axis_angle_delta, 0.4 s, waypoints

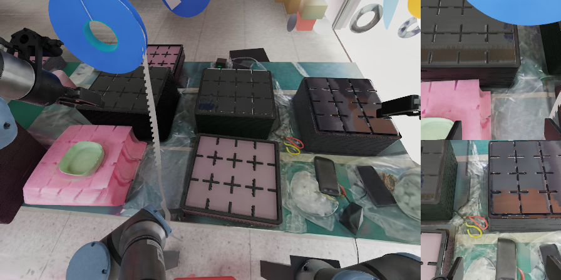R 374 -395 421, 50 -1 -87, -2 -100 1, 88. L 379 387 406, 47 -2 -88, -2 -100 1, 87. Camera 66 1 750, 53 9 -84, 9 -99 -4

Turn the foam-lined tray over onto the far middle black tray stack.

left position: 0.4 -4.5 -2.7; rotation: -0.35 0.93 -0.12 4.1
